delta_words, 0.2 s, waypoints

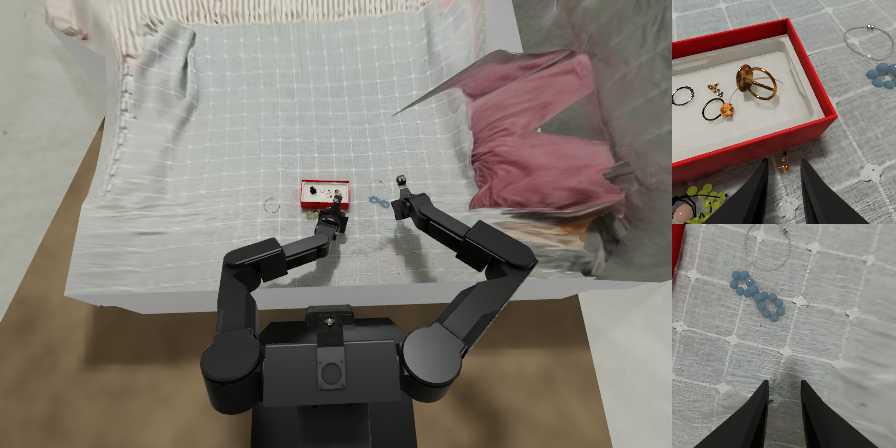R 241 1134 522, -10 94 33, 96 0 30, 25. L 21 1208 546, 23 64 73, 95 1 -31, 24. Camera 1235, 1 93 38, 100 -1 0

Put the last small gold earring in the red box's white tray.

R right 0 tipaway 0 open 1 L right 1 down 4 away 5 tipaway 0 close 1
